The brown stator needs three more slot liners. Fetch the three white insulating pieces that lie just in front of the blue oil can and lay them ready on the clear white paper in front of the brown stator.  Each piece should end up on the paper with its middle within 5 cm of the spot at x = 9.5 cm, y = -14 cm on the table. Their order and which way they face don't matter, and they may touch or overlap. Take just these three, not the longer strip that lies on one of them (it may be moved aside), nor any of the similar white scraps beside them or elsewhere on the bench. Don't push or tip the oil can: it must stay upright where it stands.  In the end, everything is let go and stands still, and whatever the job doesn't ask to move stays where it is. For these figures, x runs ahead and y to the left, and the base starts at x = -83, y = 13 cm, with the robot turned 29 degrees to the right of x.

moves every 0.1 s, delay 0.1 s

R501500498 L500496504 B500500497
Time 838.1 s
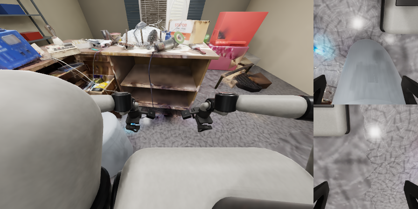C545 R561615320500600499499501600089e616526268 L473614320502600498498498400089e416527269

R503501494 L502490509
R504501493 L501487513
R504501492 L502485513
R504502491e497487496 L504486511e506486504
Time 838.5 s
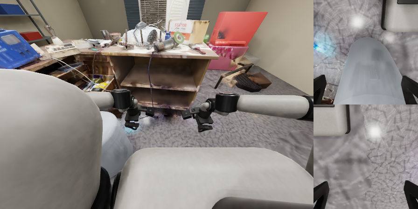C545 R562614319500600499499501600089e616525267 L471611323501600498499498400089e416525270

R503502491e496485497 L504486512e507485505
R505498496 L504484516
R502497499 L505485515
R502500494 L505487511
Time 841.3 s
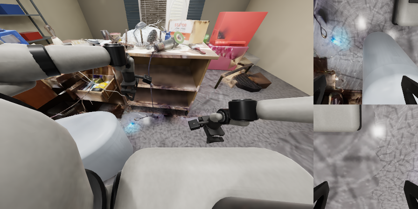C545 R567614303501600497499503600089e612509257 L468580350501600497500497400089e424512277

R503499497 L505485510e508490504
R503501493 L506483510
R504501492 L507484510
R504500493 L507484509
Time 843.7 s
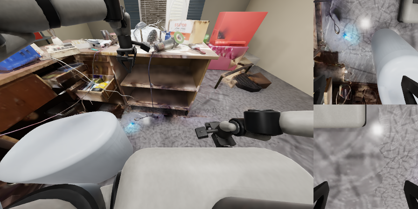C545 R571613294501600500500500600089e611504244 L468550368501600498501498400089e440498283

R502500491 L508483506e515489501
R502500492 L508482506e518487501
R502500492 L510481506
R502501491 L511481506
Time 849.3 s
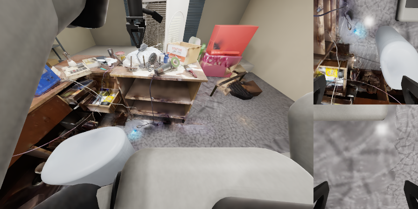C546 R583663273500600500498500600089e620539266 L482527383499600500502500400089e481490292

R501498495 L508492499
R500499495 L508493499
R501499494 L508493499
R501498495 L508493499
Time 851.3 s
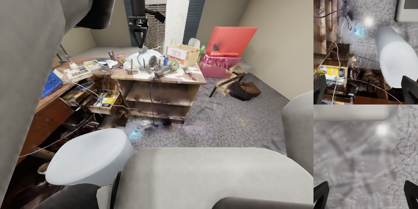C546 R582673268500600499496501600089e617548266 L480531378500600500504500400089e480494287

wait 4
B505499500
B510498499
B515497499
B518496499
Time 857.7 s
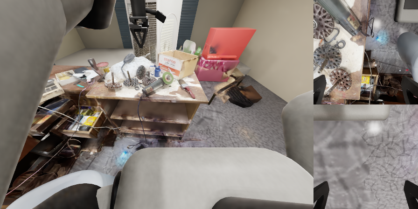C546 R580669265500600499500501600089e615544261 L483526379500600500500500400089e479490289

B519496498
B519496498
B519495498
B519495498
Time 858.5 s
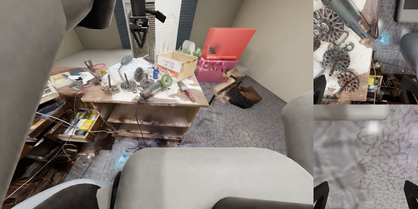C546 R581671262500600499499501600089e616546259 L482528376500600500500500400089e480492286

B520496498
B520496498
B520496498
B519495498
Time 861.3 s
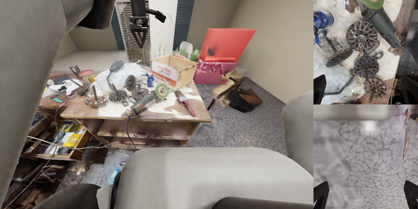C547 R581669264500600499498501600089e617543262 L482526377500600500501500400089e480489287

B519495498
B519496498
B519496498
B519496499
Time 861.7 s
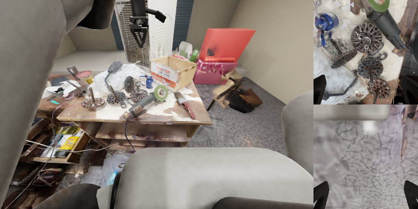C546 R581672267500600499499501600089e617546264 L482529380500600500501500400089e480492289

B520496499
B520496498
B520496498
B519495498
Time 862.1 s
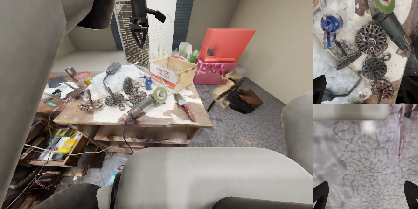C546 R583670264500600499499501600089e618545261 L484527377500600500501500400089e482491287

B519495498
B519495498
B519496498
B520496498
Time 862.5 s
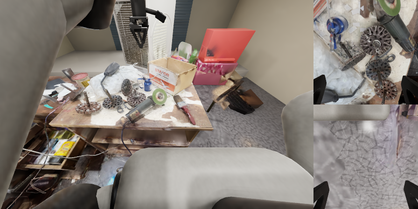C546 R580670265500600499501501600089e615544261 L484527381500600500499500400089e479490290

B520496498
B520496499
B519496499
B519496498
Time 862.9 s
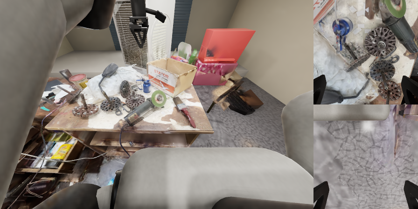C546 R576672264500600499500501600089e612547261 L479530379500600500500500400089e475493288

B519495498
B519495498
B519495498
B519496498
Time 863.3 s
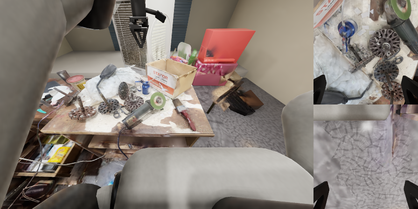C546 R579669265500600499501501600089e614544262 L482526381500600500499500400089e478490290

B514497499
B510498499
B505499500
hold
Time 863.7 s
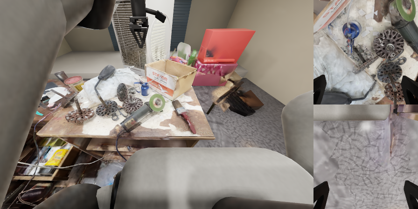C546 R583674265500600499500501600089e619549262 L486531380500600500500500400089e482495289

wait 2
L501506499
L501513498
L501521496500501501500
L498522496501501501500
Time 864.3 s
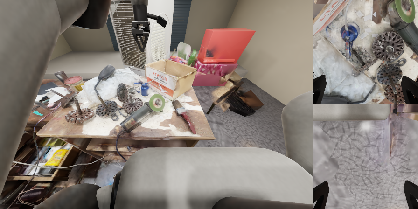C546 R583674265500600499500501600089e619549262 L487537379499600499498499400089e480494288

L499526496501503501491
L499530496501505502491
L499532495501506503476
L500531495501507503482
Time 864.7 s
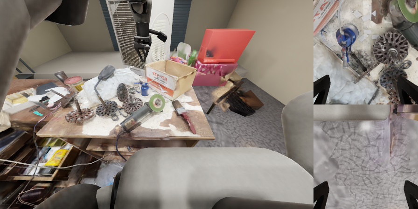C546 R583674265500600499500501600089e619549262 L487550377495600500492499400071e476493287

L500528495501508502471
L500526496501509502483
L499527496501508503471
L499528496501509504483
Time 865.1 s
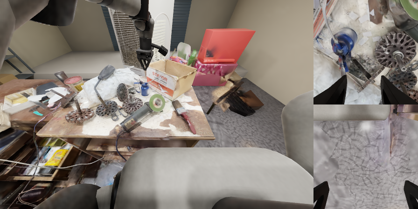C546 R583674265500600499500501600089e619549262 L488561375492600502480500402032e473494287

L500533495500510504476
L500535495500510504487
L501537495501510504486
L503536495501511503500e493507507
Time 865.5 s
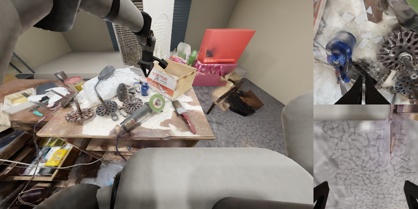C546 R583674265500600499500501600089e619549262 L488574374486599505467500406000e472495288

L505537496501510503500e494509509
L506537497501509502500
L503536499501507503500
L506537499500507503500
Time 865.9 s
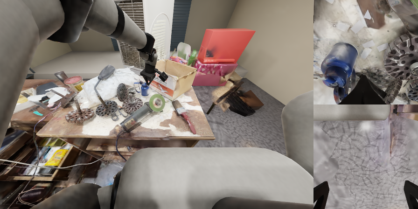C546 R583674265500600499500501600089e619549262 L489588373483598509456500410000e471499291

L511537499500505501500
L509533500500503501500
L504522500
L503517501e498511508
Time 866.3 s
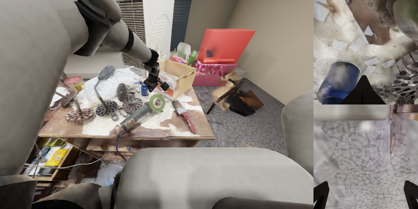C546 R583674265500600499500501600089e619549262 L493600372482598509450499413000e473504296

L502514503e497510507
L503516502
L500511501
L502507502
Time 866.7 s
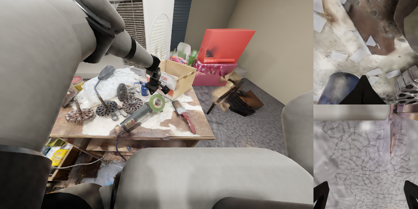C546 R583674265500600499500501600089e619549262 L494605373482598509451499413000e473508298

L502506502
L502508502
L501507502
L501505502
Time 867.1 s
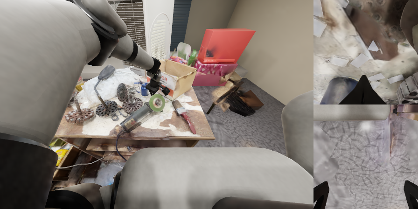C546 R583674265500600499500501600089e619549262 L495608373482598509451499413000e473510299

L501505502
L501505502
L501505502
L501503501
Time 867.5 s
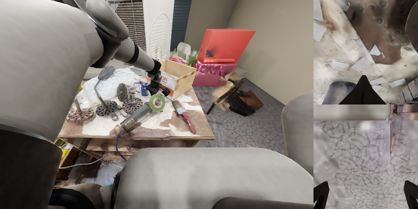C546 R583674265500600499500501600089e619549262 L495609373481598509450499413000e474511300

hold
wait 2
L500504502501494500500
L500508503501489500500
L502509502500486499500
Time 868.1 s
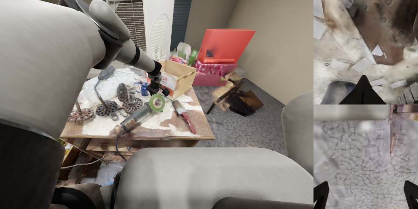C546 R583674265500600499500501600089e619549262 L494611375480597509457500409000e475512301

L504508501499485499500
L503508501499488499500
L502510500499491500500
L502511503499495500500
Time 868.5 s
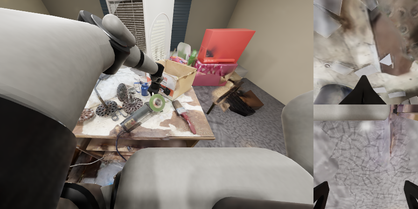C546 R583674265500600499500501600089e619549262 L495614376479598507473501404000e477516303

L503510505
L503508504
L502506502
L502505500
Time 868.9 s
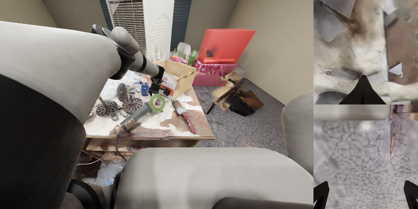C546 R583674265500600499500501600089e619549262 L495617378479597506476501403000e478520304

L502505499
L500504499
L498504499
L495504496
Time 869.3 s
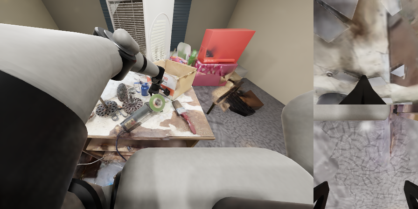C546 R583674265500600499500501600089e619549262 L495618378479597506476501403000e478520304

L492504494
L489503492
L484503489
L483503488
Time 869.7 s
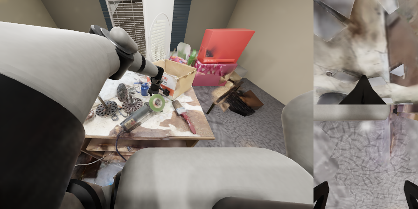C546 R583674265500600499500501600089e619549262 L493618378479598508474502403000e477519304

L485504489
L489497491
L493489493
L495488495498494498514
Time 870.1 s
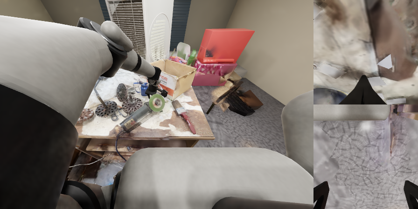C546 R583674265500600499500501600089e619549262 L490617374479598506475501403000e474517303

L497489497499490495510
L496492497499487494524e487498499
L496493498499487494515
L496496498499486493522
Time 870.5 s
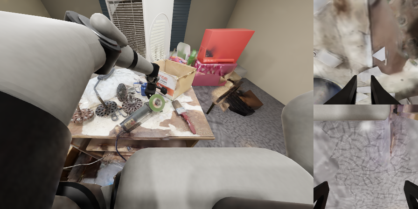C546 R583674265500600499500501600089e619549262 L490613374486599504489502401024e471516302

L495501496498486493514
L497500498499486493510
L497499500500486493500
L496499501501488494500
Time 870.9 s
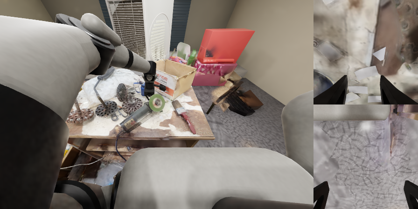C546 R583674265500600499500501600089e619549262 L490613373495600500508500400039e468516302

L494499502501490495500
L496499501500495497500
hold
hold
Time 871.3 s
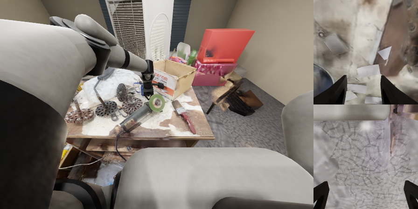C546 R583674265500600499500501600089e619549262 L489613373499600501516501401040e466517302

hold
L501504498500497499475
L503509496500495499475
L502512496499496500486
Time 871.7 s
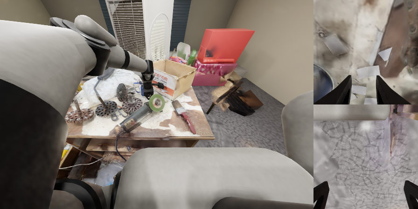C546 R583674265500600499500501600089e619549262 L489614373500600501519501402012e466517302

L502511497
L502508499
L502505501
L502505501
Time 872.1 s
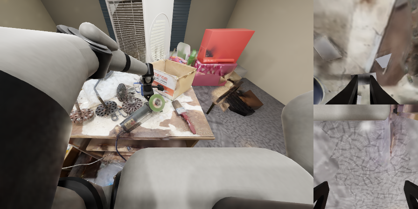C546 R583674265500600499500501600089e619549262 L489618372500600500521500402014e466519303

L502506500
L502506499
L502506499
L501500499
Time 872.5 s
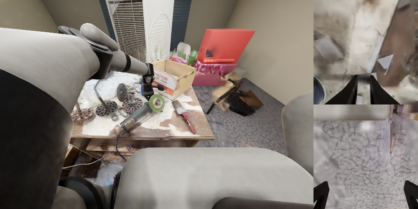C546 R583674265500600499500501600089e619549262 L489618373500600500521500402015e466519303

L501495499
L500492499500501500526
L500491499500501500526
L499493500501500501515
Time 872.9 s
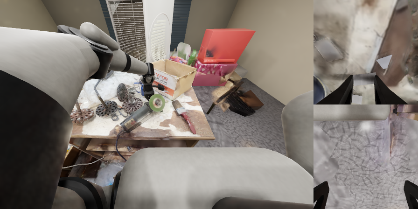C546 R583674265500600499500501600089e619549262 L490616373500600500520500402039e466519303

L498496500
L499498500
L498498500
L498498500
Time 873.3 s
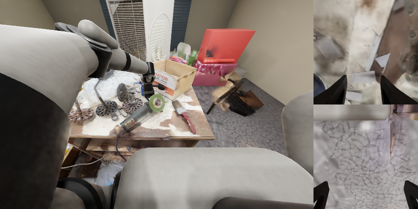C546 R583674265500600499500501600089e619549262 L490616372500600500520500402039e466518303

L499498500
hold
hold
hold
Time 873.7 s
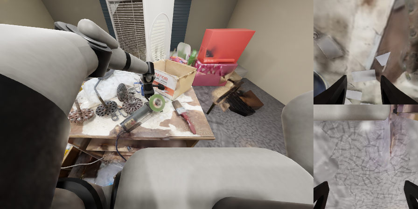C546 R583674265500600499500501600089e619549262 L490616372500600500520500402039e466518303

L500501500
L500503501
L501505501500499500500
L501506501
L501506501
L503506500
L503506501
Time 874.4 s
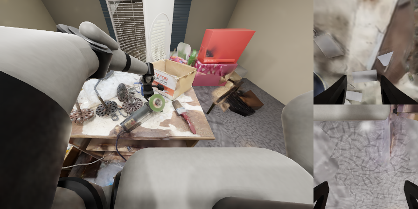C546 R583674265500600499500501600089e619549262 L489617372499600500522500402039e466519303

L503505501
L503505501
L503507500
L500500500
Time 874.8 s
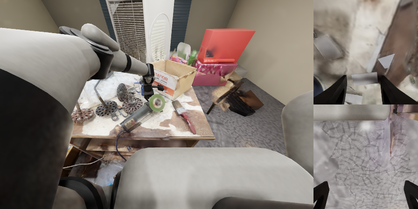C546 R583674265500600499500501600089e619549262 L489618373499600500522500402040e466520303

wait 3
L500501501
L500502501
L500502500500500500466
L501502500500500500466
L500500501501500500479
hold
